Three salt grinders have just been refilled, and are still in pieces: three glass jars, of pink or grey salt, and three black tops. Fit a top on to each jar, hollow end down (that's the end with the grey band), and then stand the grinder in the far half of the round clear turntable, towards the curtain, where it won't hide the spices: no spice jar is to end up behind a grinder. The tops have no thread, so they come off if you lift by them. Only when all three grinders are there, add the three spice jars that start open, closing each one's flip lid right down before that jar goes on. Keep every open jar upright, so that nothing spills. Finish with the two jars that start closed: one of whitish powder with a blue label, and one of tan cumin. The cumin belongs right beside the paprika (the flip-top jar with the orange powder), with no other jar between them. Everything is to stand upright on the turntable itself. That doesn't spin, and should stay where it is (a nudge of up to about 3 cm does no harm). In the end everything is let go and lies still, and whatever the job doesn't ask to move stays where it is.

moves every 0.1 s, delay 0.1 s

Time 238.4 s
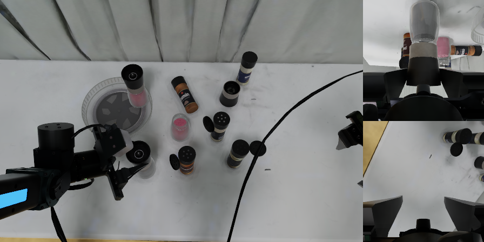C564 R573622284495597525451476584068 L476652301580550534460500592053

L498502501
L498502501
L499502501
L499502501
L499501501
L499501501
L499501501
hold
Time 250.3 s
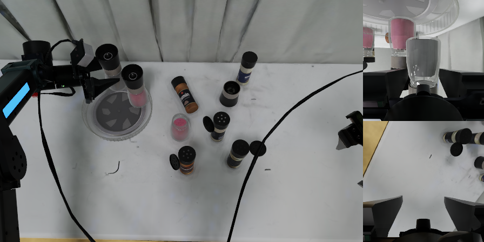C564 R573622284495597525451476584068 L455655360592526529470502595051

L501507500
L501507500
L500505500
L500505500
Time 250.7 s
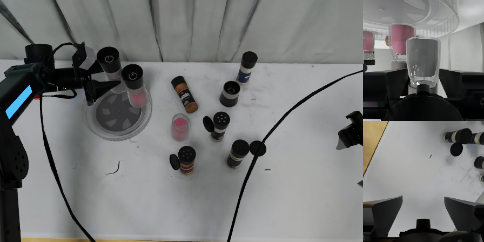C564 R573622284495597525451476584068 L455658359592526529470502595051

L500506500
L500506500
L500506500
L500505500
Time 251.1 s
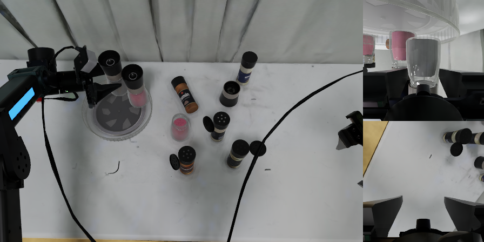C564 R573622284495597525451476584068 L455661359592526529470502595051

L500505500
L500505500
L500506501
L500506501
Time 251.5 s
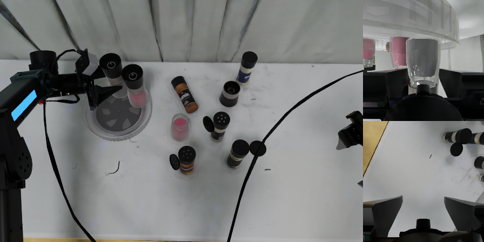C564 R573622284495597525451476584068 L455663359592526529470503595051

L500505500
L500505500
L500505500
L500504500
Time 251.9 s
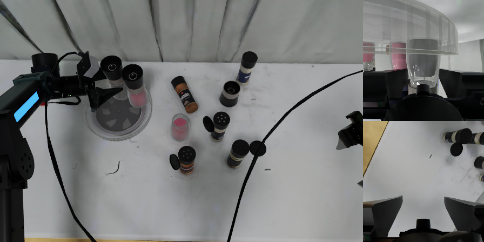C564 R573622284495597525451476584068 L455665359592526529470502595051

L500504500
L500504500
L500504499500500500514
L500504499500500500512
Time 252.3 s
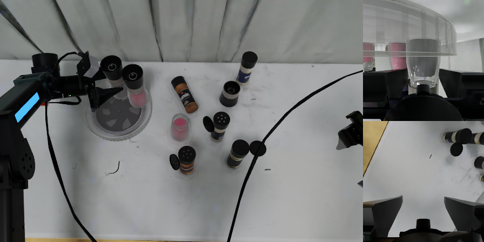C564 R573622284495597525451476584068 L455665360593525529470501595053

L500504499499499500508
L499506499
L499504500
L499501502
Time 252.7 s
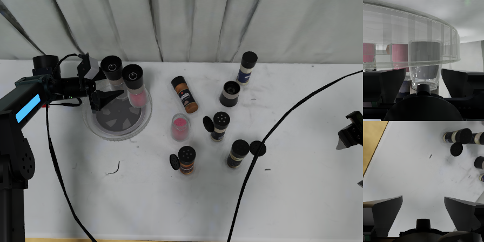C564 R573622284495597525451476584068 L455666359593524528470502595062

L498501502
L499500501
hold
hold
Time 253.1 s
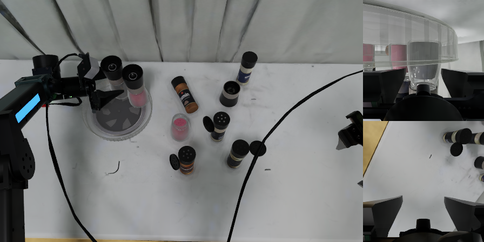C564 R573622284495597525451476584068 L455666359592525529470502595062

hold
hold
R495504508501497498512 L494497498
R490508516502494496512 L489495497
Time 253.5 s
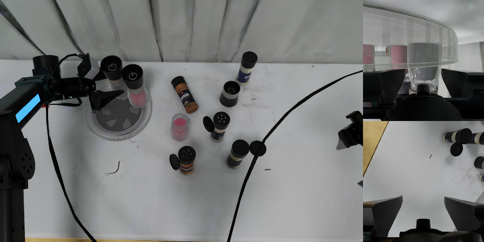C564 R572622285496597526450476583074 L455667359592525529469502595062

R485512525503491495506 L483492493
R484514529503490494500 L481489491
R483514532504489493500 L481487489501500500500
R490508523504492495500 L489490491
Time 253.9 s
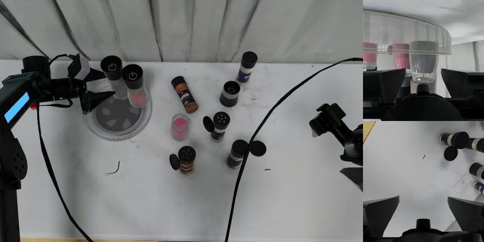C564 R566628294498596527438478576080 L447664357592527530468503595062

R490508523504492495500 L492488485500499500500
R487510527504490494500 L493486478499497501500
R481513532504488494500 L489482476500495502500
R488509523503492495500 L490486486501496503500
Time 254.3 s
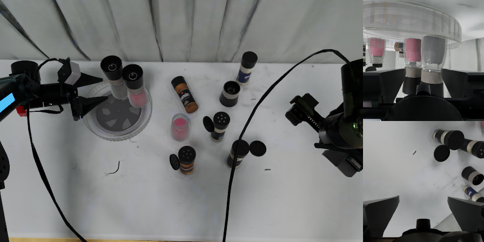C564 R561633304501595530428479566080 L444659349590528533465504594062

R488509523504492495500 L491487484500496503500
R486510528504490494500 L493486475498494503500
R481513533504488493500 L491482471498493504500
R487509523503491495500 L491485483500495503500
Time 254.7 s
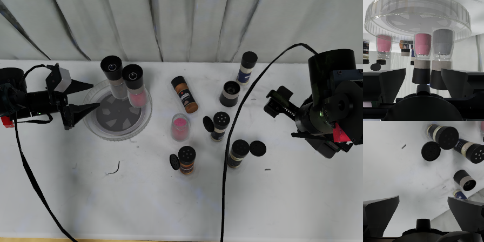C564 R555638313503594534419482556080 L441653340586533538458504591062

R488509523503491495500 L492487482499495503500
R486511528504490494500 L493487474497494503500
R481515532504488493500 L491482471498493504500
R487510522503491495500 L492486481500495503500
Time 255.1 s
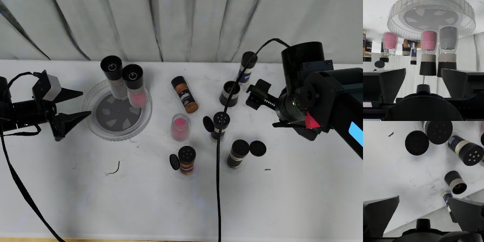C564 R549643323504593537412486545080 L438647330582538544452504587062

R488509523503492495500 L493488481499495503500
R486511528504490494500 L493487475497494503500
R480515532504488494500 L491482471497493503500
R486511522503491496500 L493487480498495502500
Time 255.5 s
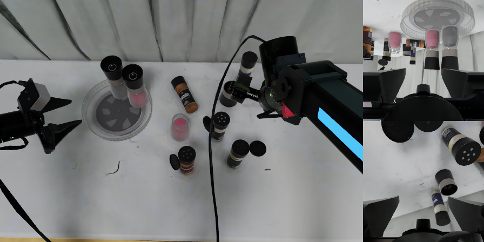C564 R544648332505591541406490533080 L436641321577542549445503583062

R487510522503491495500 L494488478498495502500
R485512528504490494500 L493486473497494503500
R480516531504488493500 L491482470497493504500
R486512521502491495500 L494488479498495503500
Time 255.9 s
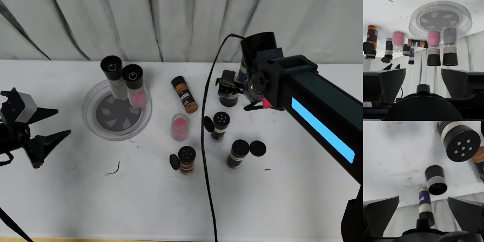C564 R538653342506589545402496521080 L433635312571546554439503579062

R490508516502493496500 L494489477497495502500
R492506516502494497500 L493486472497494503500
R490509517502494497500 L491481467497493503500
R492507511501496498500 L495488479498496502500
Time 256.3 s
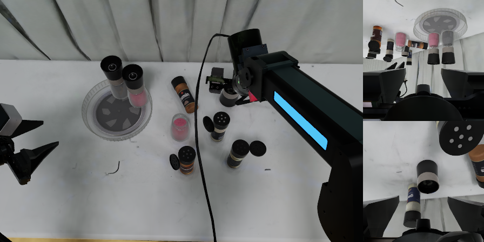C564 R535655348505588548401499513080 L430629302564551558432502573062

R496504504 L496490479498496502500
R499502502 L495489476497496503500
R499502501 L494487476498496503500
R499502501 L496490480498497502500
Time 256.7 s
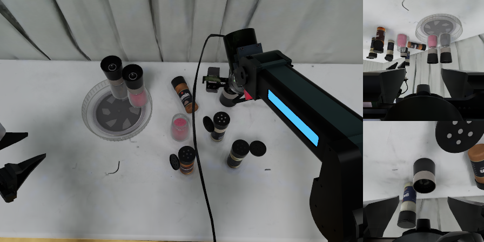C564 R534656349505587548401500511080 L427625295559554560428502569062

R499502501 L498493483498497501500
R499502501 L499495490
L499496492499499501500
L499496492
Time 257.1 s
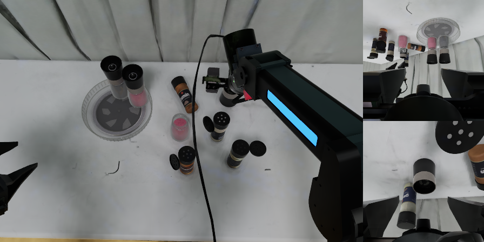C564 R534656349506588548401500511080 L426623290556556561425502567062

L499494492500499501500
L499495492
L499495492500499501500
L499495492
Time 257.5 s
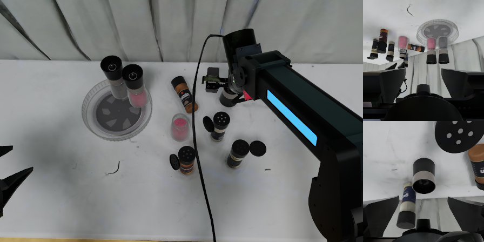C564 R534656349505587548401500511080 L425621288554557562424502565062

L500496493500499501500
L500497495
L501498498
hold
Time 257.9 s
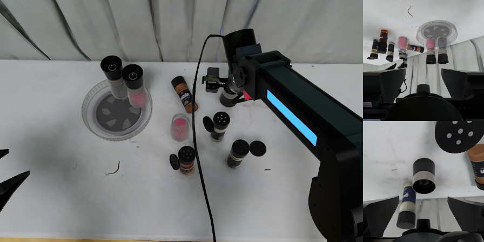C564 R534656349505587548401500511080 L425620286553558562424501564062

hold
L501499499
L501499499
hold
R500512500
R500524501
R500520499
R501517502
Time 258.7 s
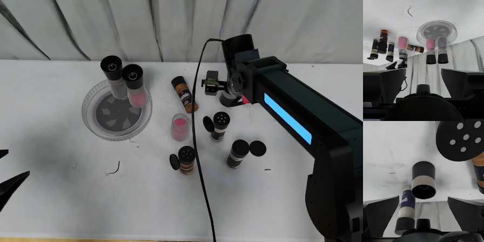C564 R534663349506588548401500511080 L425620286553558562424501564062

R500514507
R501515507
R502513505
R502509507
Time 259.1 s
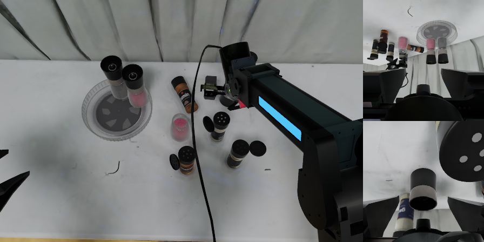C564 R534668351506588548401500511080 L425620286553558562424501565062

R502508506
R502508504
R501507504
R501506504
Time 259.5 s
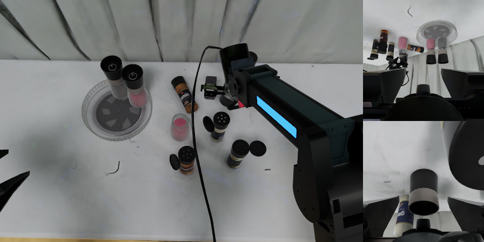C564 R535671353506587548401500511080 L425620286553558562424501565062

R501507504
R501506503
R501504501500500500460
R501501500500500500460
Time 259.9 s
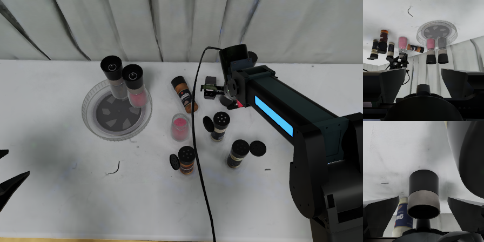C564 R535673354506587548401501511066 L425620286553557562424501565062

R501500500500500500467
R501501499500500500483
R501501499500500500483
R501501499500500500483
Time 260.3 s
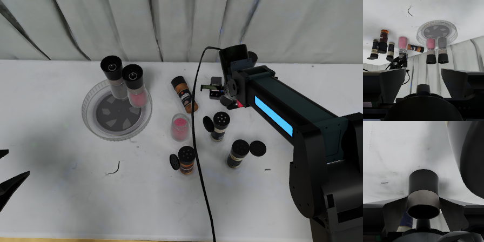C564 R535673354506587549401500511051 L425620286553557562424501565062

hold
hold
hold
hold
R501494499 L504500503499499497518
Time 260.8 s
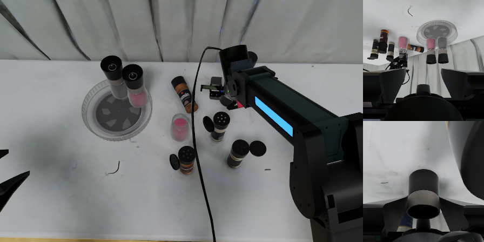C564 R535673354506587549401500511051 L425620286553557562424501565062

R500486499 L508499506499498495518
R498477499499502505490 L515499512498496488510
R495469501501504509490 L521498518498494484500
R492469501502507515490 L524498521497493481500
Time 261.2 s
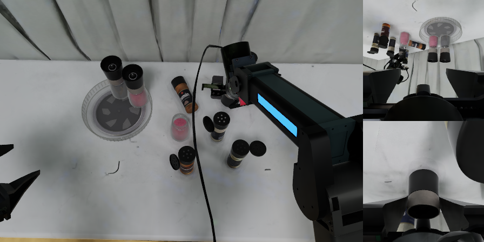C564 R535667353504588547401497513051 L431620289558552563422512562079

R489472500502508519490 L524497523497492480500
R488476498501509521490 L523495524497492480500
R488476499501510521490 L523495524498492480500
R487474500502510521490 L523495524498492480500
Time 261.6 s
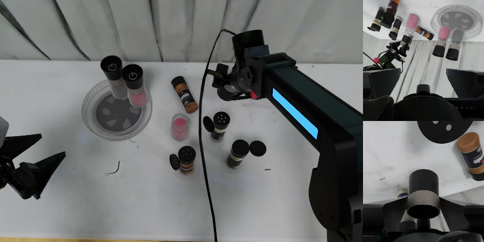C564 R532659352489587548406475524051 L441620297564540566423534554079

R487473500502510521490 L522495525497492480500
R487472501501509521490 L521494526498491481500
R487472501501509522490 L520495526498490481500
R487472500500508522490 L520494527498490481500
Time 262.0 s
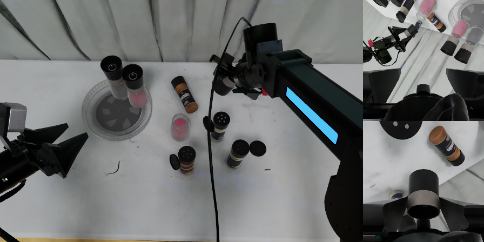C564 R528651351475582551419454535051 L451620304567527569431556546079

R487471500499508521490 L520493527498490481500
R487470499498507521490 L520493526498490481500
R487471499497507522490 L520493525499489480500
R487471499496506522490 L520493525499489480500
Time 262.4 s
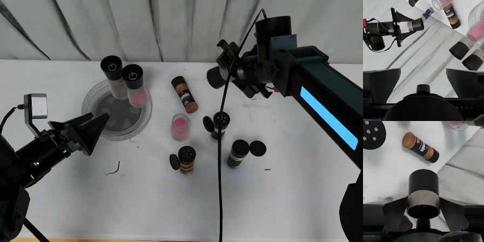C564 R525642350460576551437437545051 L461620312566515573443573537079

R488471498496506522490 L520492525499489480500
R487470498496505522490 L520491525499490479500
R486468498495505522490 L519491525499490479500
R484471497494504521490 L514492521500491483500
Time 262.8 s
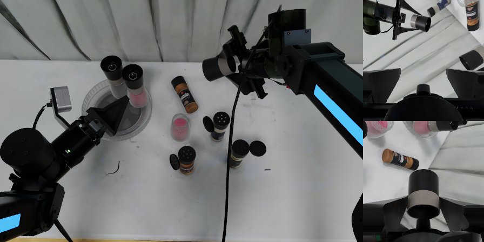C564 R521633349446568550460427555051 L471620320561503579459587528079

R483474496494504521490 L509492516500492487500
R481477495493503521490 L502494510501494492500
R480479494492502521490 L498496505501495496500
R477483492491501521490 L496497503501496498500
